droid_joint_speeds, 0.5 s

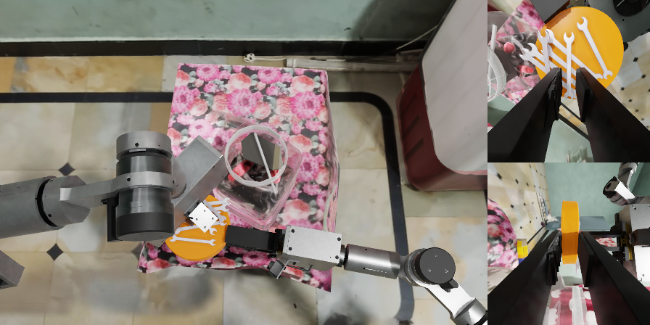R joints 129 -65 -108 -87 -57 -41 1, 341 -55 217, 18 98 -2, 1 2 100, 20. L joints -13 95 -31 -63 -65 104 47, 377 13 251, 0 -1 -100, -75 66 -1, 17. Camera 240 -89 917, 31 3 -95, 1 -100 -3

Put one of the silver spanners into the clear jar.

[0.00, 0.00, 0.00, 0.00, 0.00, 0.00, 0.00, 1.00, 0.00, -0.03, 0.07, 0.01, -0.04, -0.06, 0.00, 0.79]
